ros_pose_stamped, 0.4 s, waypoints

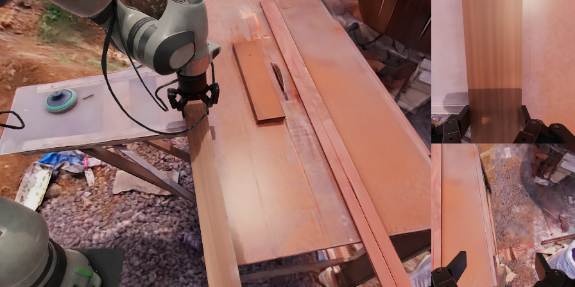R 348 -541 385, 46 0 -89, -3 -100 -2, 88. L 461 195 45, -1 -1 -100, 16 -99 1, 67. Camera -132 129 726, 58 1 -82, 1 -100 0
right_pose: {position: {x: 0.3477, y: -0.5410, z: 0.3846}, orientation: {x: -0.971, y: 0.018, z: -0.238, w: 0.006}}
right_gripper: {position: 0.0882}
left_pose: {position: {x: 0.4615, y: 0.1951, z: 0.0453}, orientation: {x: 0.997, y: 0.080, z: -0.003, w: 0.003}}
left_gripper: {position: 0.0671}

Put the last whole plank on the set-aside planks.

left_pose: {position: {x: 0.4616, y: 0.1950, z: 0.0459}, orientation: {x: 0.997, y: 0.080, z: -0.001, w: -0.001}}
left_gripper: {position: 0.0879}
